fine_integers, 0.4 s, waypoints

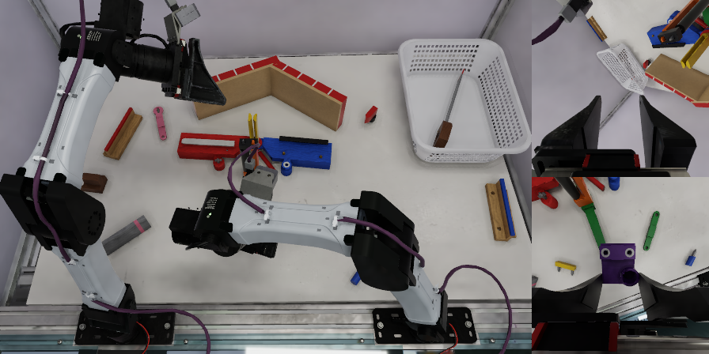R 167 32 99, 58 -26 -77, -35 -93 5, 69. L 346 99 315, 16 -88 -45, 60 45 -66, 50. Camera -177 -14 929, 50 3 -87, 0 -100 -3
16708,3229,9918,27717,-4815,9720,6929,34647,9861,31532,6401,22529,-12903,4956

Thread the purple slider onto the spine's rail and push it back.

11552,5948,7344,29044,-2348,10474,2760,37659,8476,31138,9624,19630,-11873,5024
